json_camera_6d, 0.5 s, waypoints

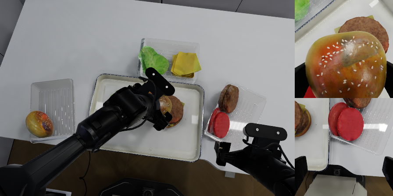R 228 129 580, -9 -11 99, 98 16 10, 99. L 18 24 668, 26 2 97, 69 69 -20, 86. Camera 755, 0 -31 -95
{"right": {"position": [0.228, 0.129, 0.580], "rotation": [0.171, -0.980, -0.098, 0.981, 0.161, 0.105], "gripper": 0.099}, "left": {"position": [0.018, 0.024, 0.668], "rotation": [0.673, -0.721, -0.165, 0.693, 0.692, -0.202], "gripper": 0.086}}

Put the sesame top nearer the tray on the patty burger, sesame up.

{"right": {"position": [0.228, 0.129, 0.580], "rotation": [0.171, -0.980, -0.098, 0.982, 0.160, 0.105], "gripper": 0.100}, "left": {"position": [0.053, 0.025, 0.687], "rotation": [0.610, -0.764, -0.208, 0.737, 0.644, -0.205], "gripper": 0.084}}
